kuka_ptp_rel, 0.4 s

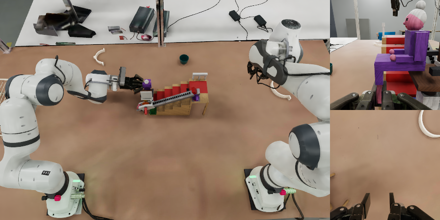R joints -43 -18 45 -133 15 118 16, 470 -482 287, 1 -1 -100, -39 -92 0, 36. L joints -7 46 -16 -105 -92 116 150, 556 87 111, -3 -99 -17, -100 3 1, 10. Camera -157 -10 1206, 44 0 -90, -2 -100 -1

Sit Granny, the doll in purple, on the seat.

R: PTP_REL {A1 0.17, A2 0.04, A3 -0.19, A4 0.01, A5 -0.07, A6 -0.02, A7 0.06}
R: GRIP(35.7)
L: PTP_REL {A1 0.02, A2 -0.24, A3 -0.11, A4 -0.70, A5 -0.89, A6 0.51, A7 2.60}
L: GRIP(0.1)
